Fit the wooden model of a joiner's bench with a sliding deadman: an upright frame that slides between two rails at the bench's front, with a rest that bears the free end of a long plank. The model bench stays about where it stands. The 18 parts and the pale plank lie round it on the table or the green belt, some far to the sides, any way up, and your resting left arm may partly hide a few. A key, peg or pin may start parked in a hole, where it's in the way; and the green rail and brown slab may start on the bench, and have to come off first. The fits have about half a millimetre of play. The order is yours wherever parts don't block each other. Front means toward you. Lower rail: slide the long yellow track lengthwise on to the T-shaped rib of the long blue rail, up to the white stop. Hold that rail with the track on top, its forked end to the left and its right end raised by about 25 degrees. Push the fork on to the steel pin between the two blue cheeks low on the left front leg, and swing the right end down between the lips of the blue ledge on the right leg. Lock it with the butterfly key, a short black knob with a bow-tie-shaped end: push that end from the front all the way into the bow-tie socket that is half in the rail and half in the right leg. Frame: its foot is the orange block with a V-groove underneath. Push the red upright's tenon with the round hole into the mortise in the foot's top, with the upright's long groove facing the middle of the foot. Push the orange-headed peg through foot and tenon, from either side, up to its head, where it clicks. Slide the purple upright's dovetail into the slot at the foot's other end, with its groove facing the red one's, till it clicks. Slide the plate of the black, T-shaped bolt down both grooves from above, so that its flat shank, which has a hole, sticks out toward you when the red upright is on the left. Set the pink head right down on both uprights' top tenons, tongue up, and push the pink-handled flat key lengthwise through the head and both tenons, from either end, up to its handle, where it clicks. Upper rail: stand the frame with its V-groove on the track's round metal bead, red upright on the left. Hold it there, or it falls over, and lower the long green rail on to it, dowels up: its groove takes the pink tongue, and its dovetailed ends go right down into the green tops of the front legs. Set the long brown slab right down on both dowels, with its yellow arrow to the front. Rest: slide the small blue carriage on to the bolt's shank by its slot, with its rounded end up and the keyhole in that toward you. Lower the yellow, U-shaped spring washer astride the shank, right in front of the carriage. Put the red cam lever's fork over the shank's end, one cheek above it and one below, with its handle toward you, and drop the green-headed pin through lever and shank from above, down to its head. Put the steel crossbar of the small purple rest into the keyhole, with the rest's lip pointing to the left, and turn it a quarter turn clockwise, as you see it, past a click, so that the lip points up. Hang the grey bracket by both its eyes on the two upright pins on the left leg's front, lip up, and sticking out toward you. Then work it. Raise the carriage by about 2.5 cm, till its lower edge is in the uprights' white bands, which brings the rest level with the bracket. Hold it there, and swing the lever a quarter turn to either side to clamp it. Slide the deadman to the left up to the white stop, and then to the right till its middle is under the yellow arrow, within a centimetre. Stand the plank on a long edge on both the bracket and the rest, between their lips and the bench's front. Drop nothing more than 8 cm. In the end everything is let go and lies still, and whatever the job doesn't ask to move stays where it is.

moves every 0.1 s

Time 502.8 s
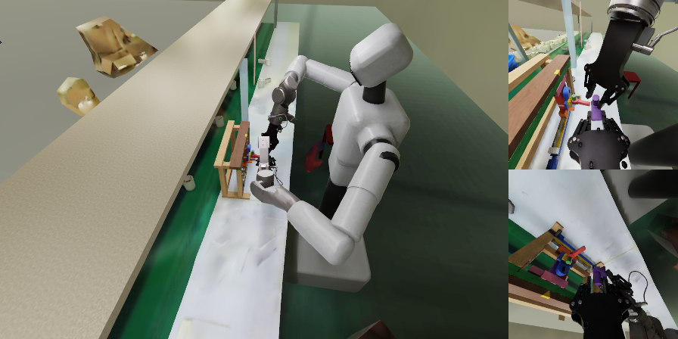C546 R517681454474595482567505426029e563616539 L519686450510536593599492492024e558645322

R503489502
R506478504
R504472507
R504473507e511466505
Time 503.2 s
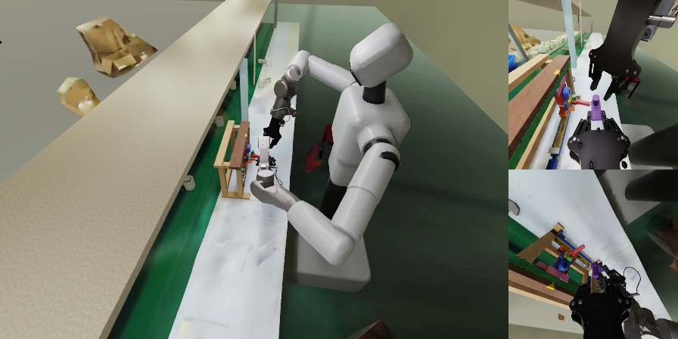C546 R520673454475595481567503426029e564611540 L519686450510536593599492492024e558645322

R501483505e508475503
R498493504
R499500502
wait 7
R489495510496504501500 L498500502500499507490
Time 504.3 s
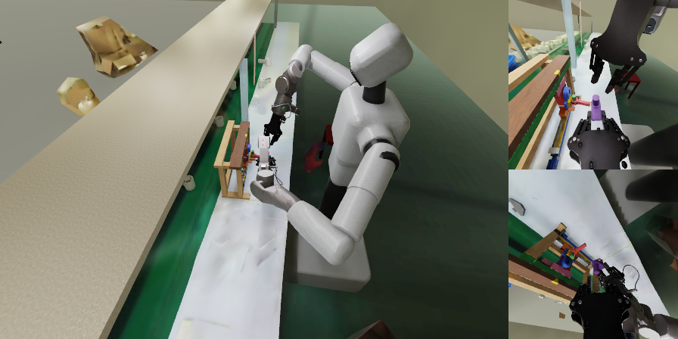C546 R520670456473595481566504425029e567606541 L519686450509536593600494493024e558645322

R478490519492508502500 L497501504501499513490
R463485531487514503500 L497502507501500520490
R454482538483518504500 L496505508500499525490
R450481544482519504500 L497503509501498526490
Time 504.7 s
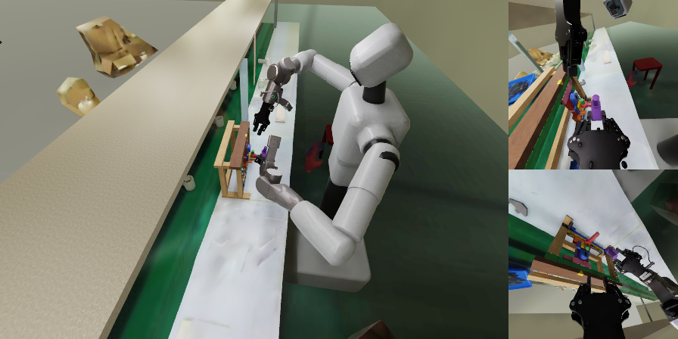C546 R504663468463588470551492414029e575614550 L516687453495536593596527495024e559646322

R451481544482519503500e523514516 L497504509501499526490
R451481544482519503500e518509512 L497504509500499526490
R450479545483519504500 L497504510501498526490
R458484539486516504500 L499504510501499526490
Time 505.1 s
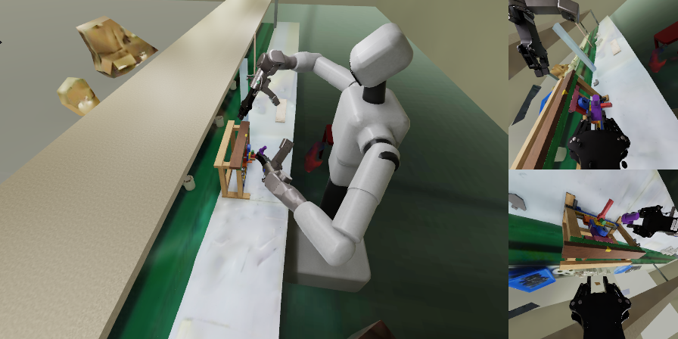C546 R484655485450577460529472408029e582618554 L512687456478530593577564497024e560648322

R466487531488513503500 L499505510501499526490
R478492520491509502500 L497504510501499527490
R485495514495506501500 L496506510500498526490
R493498506498502500500 L496507509500498526490
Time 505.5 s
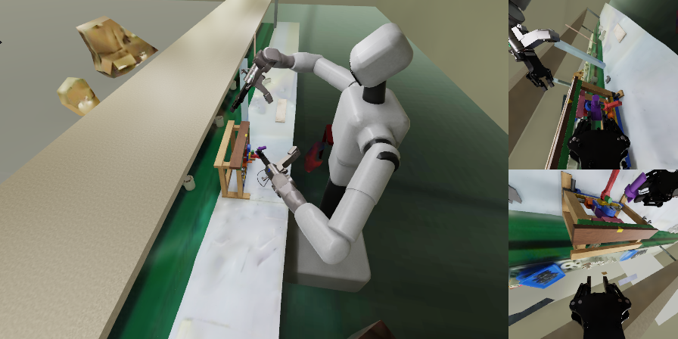C546 R476651493443571459519463409029e583620555 L510687460466517593544590499024e559653326

R497499502 L497506510501499526490
Re501493500 L496507508501499524490e500518513
Re501492500 L495506508500498523490e500517513
L495505506500498518490
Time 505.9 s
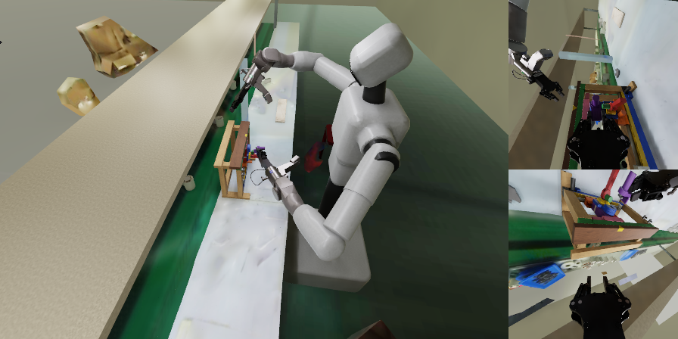C546 R475652493443571459519463409029e583618555 L508688463461503592509600501024e558658330

L497504506501499515490
L492504504500499509490
L488504504500499504490
L488500503
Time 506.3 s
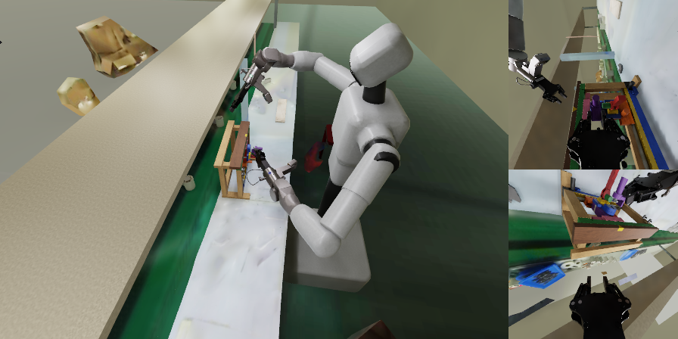C546 R475651493443571459519462409029e583618555 L505690464460498592497600501024e557661334

L490499502
Re502494501 L494499501
Re502494501 L497499501
hold
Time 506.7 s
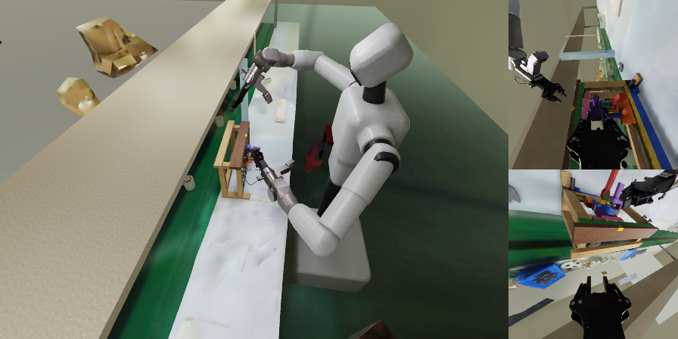C546 R475651493443571459519462409029e583616555 L503690465460498592497600501024e556661335

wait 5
L499499500
L498499500499501499490
L497499500
L496499499
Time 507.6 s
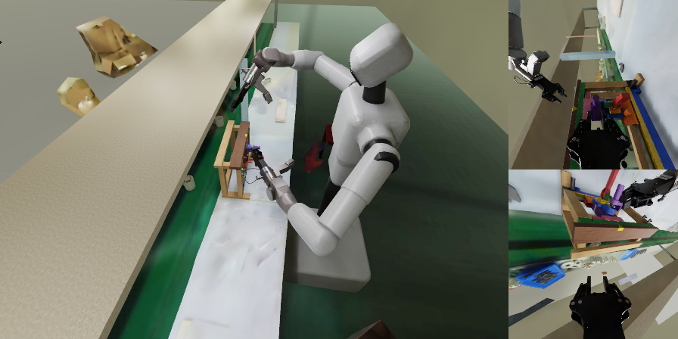C546 R475651493443571459519462409029e583616555 L502689465461498592497600501024e555660335

L497501499
L497501499
L497501500
L496501500
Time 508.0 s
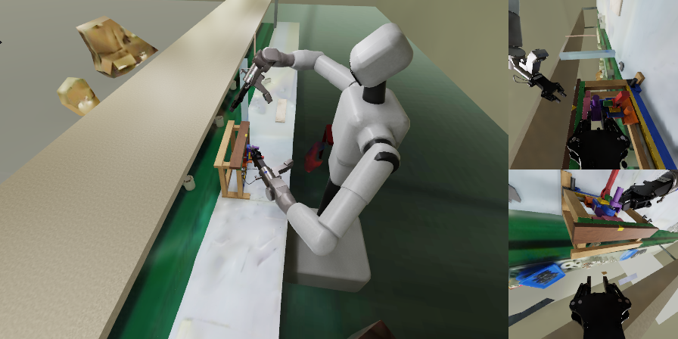C546 R475651493443571459519462409029e583616555 L501689465461498592497600501024e555660335

L496501500
L496500500
L497499501
L496499500
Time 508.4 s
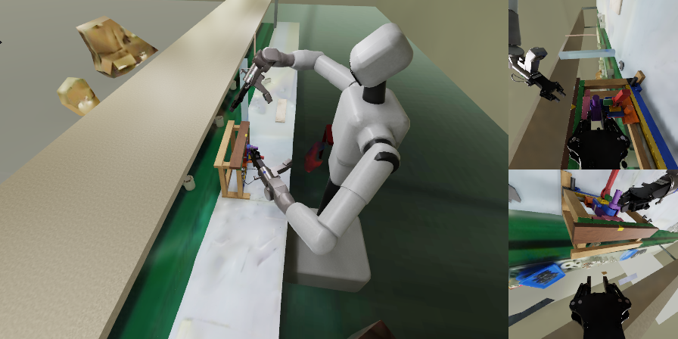C546 R475651493443571459519462409029e583616555 L500689465461499592497600500024e555660335

L497500500
hold
hold
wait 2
L500499500496500501490
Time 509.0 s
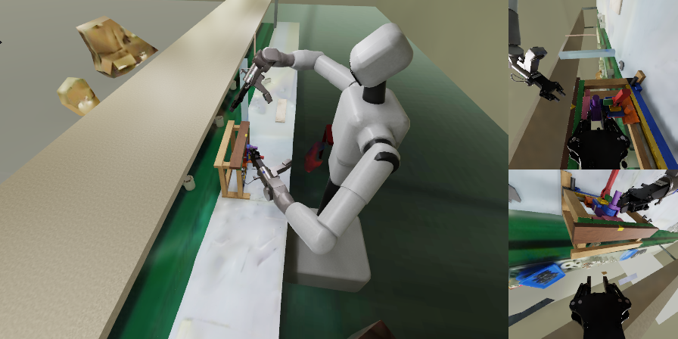C546 R475651493443571459519462409029e583616555 L500689465461499592497600499024e554660335

L500498500492500501490
L500496499487500501490
L500495499483500502490
L500494499481500503490
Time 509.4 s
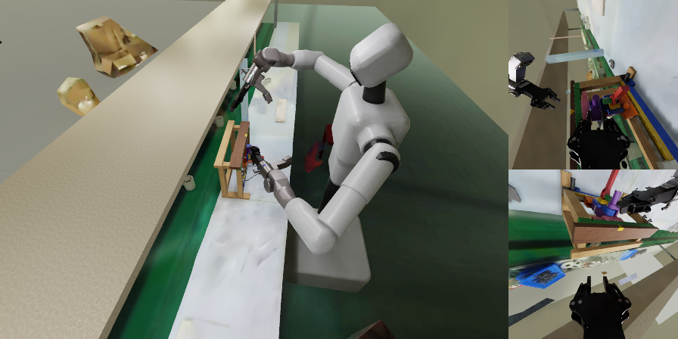C546 R475651493443571459519462409029e583616555 L500688466461518590496598479024e552654333

L500494500482499503490
L500494500482499503490
L500494500482500503490
L500494501481500503490
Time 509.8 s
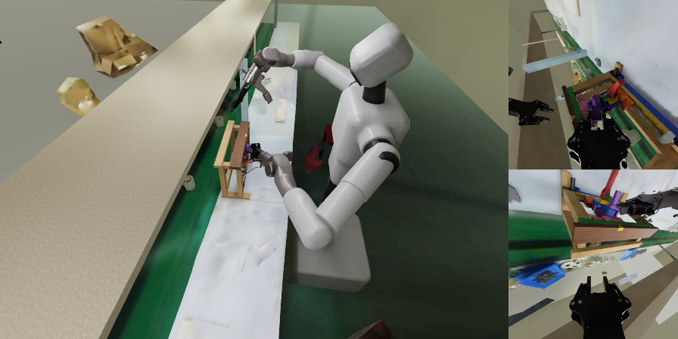C546 R475651493443571459519462409029e583616555 L500687466459540582493588453024e547647333

L500494502481500503490
L500494503482500503490
L500495503482500503490
L500495504482500503490
